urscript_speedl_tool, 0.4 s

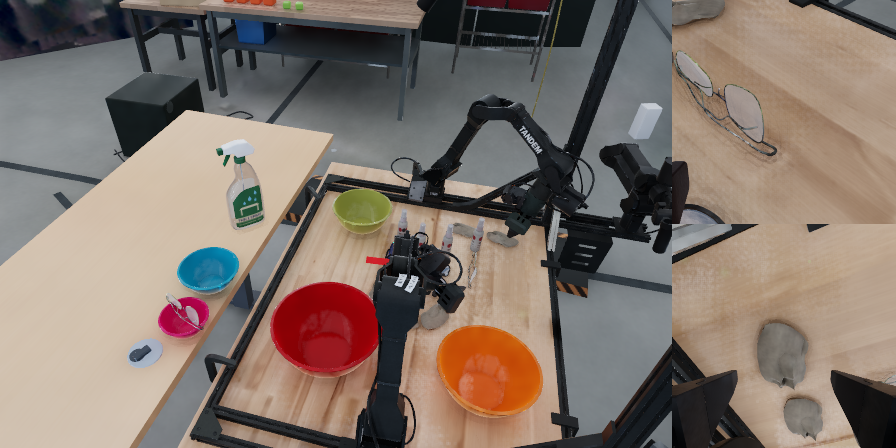R 536 915 1089, -19 97 14, -60 0 -80, 78. L 288 869 836, 80 41 44, 48 1 -88, 79. Camera 981, 0 64 77, 100 0 0

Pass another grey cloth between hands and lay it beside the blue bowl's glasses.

speedl(in_tool([0.004, -0.002, 0.006, -0.02, -0.02, 0.03]), a=5) # right
rq_move(0) # right
speedl(in_tool([0.000, 0.000, 0.000, 0.00, 0.00, 0.00]), a=5) # left
rq_move(1) # left
